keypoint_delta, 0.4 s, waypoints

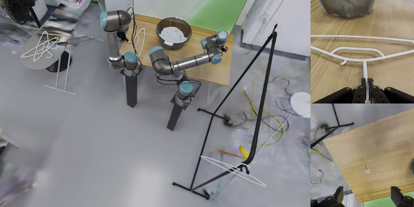R 644 1402 1274, 23 89 40, -85 -1 52, 87. L -162 1765 1654, 68 73 -3, -5 0 -100, 7. Camera 1805, 7 89 46, 100 -8 0

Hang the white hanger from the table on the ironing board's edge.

L401425550474523545457526528
